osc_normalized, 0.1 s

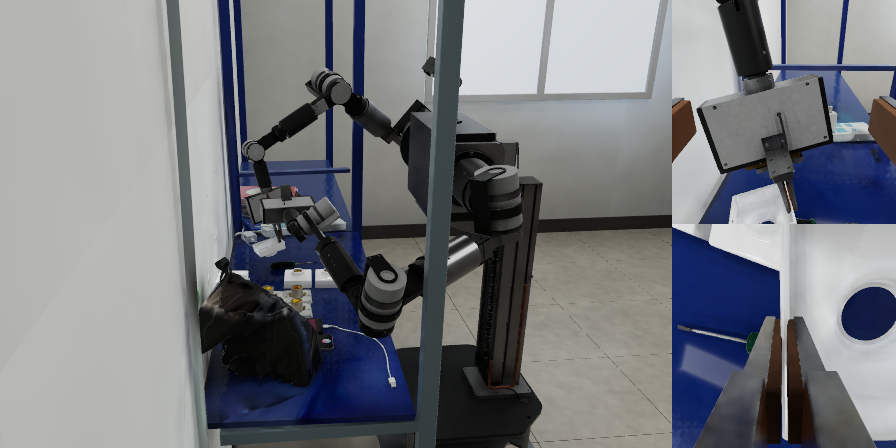R 501 -82 118, -23 9 -97, 94 26 -20, 2. L 496 65 311, 10 -100 0, -100 -10 0, 74. Camera 526 1773 847, -10 -93 -34, -99 11 0

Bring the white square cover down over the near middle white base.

[-0.123, 0.032, 0.006, 0.080, 0.124, -0.001, 1.00, 0.000, 0.000, 0.000, 0.000, 0.000, 0.000, -0.99]
